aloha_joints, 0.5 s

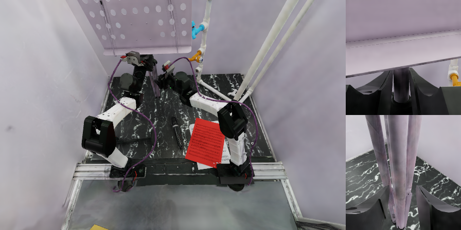R joints 40 120 93 29 -10 0, 477 128 267, 65 76 3, 76 -65 1, 36. L joints -17 94 67 60 3 -2, 484 153 435, 79 -29 54, -35 -94 2, 19. Camera -121 27 853, 51 2 -86, 0 -100 -2
[-0.294, 1.638, 1.171, 1.044, 0.058, -0.042, 0.22, 0.695, 2.103, 1.627, 0.503, -0.170, 0.004, 0.42]

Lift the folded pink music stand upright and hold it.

[-0.296, 1.635, 1.167, 1.108, 0.057, -0.041, 0.00, 0.698, 2.115, 1.629, 0.480, -0.172, 0.018, 0.42]
